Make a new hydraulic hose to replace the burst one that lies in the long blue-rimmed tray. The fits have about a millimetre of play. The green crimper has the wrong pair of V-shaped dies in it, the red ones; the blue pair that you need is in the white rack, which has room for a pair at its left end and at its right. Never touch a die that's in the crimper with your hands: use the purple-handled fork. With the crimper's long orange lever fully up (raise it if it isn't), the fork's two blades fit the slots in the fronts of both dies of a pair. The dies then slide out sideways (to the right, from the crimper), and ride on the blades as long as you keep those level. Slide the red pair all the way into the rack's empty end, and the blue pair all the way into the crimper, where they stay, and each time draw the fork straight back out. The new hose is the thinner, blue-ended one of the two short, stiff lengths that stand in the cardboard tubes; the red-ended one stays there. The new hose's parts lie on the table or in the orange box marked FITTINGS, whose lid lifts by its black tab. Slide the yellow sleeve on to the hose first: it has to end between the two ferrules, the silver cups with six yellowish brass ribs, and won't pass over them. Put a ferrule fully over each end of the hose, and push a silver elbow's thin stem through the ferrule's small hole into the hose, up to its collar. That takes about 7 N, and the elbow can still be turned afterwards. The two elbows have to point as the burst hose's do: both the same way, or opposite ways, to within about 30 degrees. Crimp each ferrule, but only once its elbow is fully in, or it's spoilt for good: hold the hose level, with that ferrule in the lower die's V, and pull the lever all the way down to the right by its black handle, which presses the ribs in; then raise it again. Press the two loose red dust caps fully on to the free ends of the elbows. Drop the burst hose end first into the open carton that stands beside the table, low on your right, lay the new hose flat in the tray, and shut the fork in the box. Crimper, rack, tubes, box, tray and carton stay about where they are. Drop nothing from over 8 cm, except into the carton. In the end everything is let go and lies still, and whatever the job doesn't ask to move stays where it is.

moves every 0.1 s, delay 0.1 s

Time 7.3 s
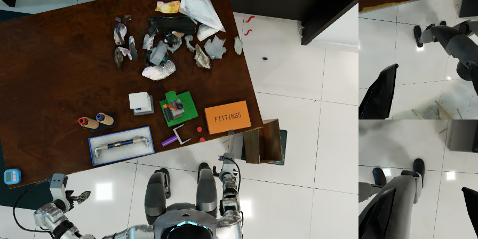C584 R558853223498594533599506490077e553766193 L412782209536590525593465491077e430727173

L516511535498543515500e500506526
L515506537500545517500e500504527
L515501539501545518500e501501527
L514497539502543519500e502499526
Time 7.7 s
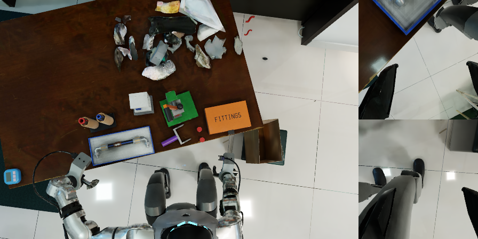C584 R558853223498594533599506490077e553766193 L419784224528596508579482442077e430729183

L513493539503541519500e502497525
L511490537504538519500e503495523
L510488533504535518500e503494520
L509487529504530517500e503493517
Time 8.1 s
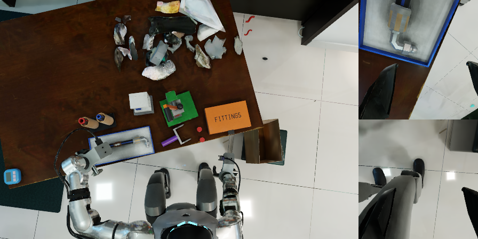C584 R558853223498594533599506490077e553766193 L424782237510599503546498411077e431729191

L507486526504525515500e503493514
L505487521504518511500e502494511
L502490514503511507500e501496507
L500493509502505504500e501498503
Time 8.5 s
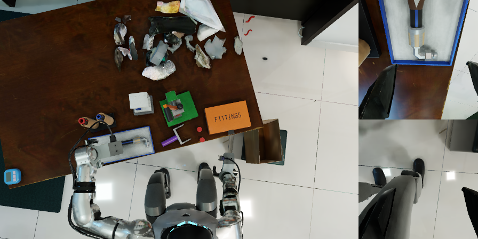C584 R558853223498594533599506490077e553766193 L427780243497600504522504403077e432727195

L499493507503502502500
L500493506503501501500
L500493506503500500500
L499493506
